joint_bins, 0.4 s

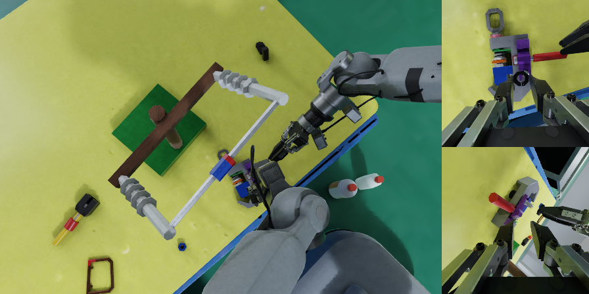R joints -156 -45 78 71 -70 24 50, 474 -104 75, -2 86 -51, -45 45 77, 25. L joints -32 -74 88 -101 -151 11 -57, 450 -28 80, 25 -6 -97, -28 -96 -2, 22. Camera 463 91 957, 14 -13 -98, -67 -74 0

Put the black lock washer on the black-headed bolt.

121 125 122 119 153 137 139 65 142 131 116 130 137 133 118 0
